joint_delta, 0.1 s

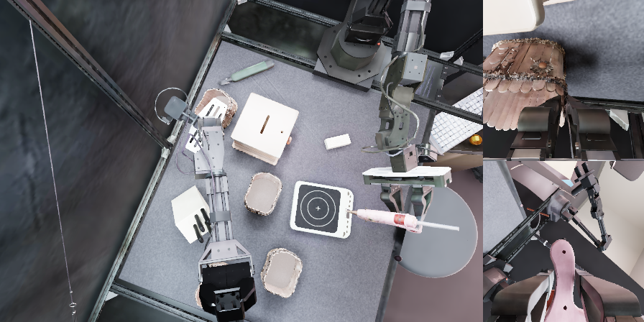R joints 12 -5 22 86 21 142, -177 26 306, -53 79 -33, -61 -8 79, 22. L joints 28 48 -38 10 52 -56, 345 -88 72, 35 -35 -87, 21 93 -29, 3. Camera 135 148 914, 7 -20 -98, -94 -35 0

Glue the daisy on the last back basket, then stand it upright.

R500500500500500500478 L501453501497531509497
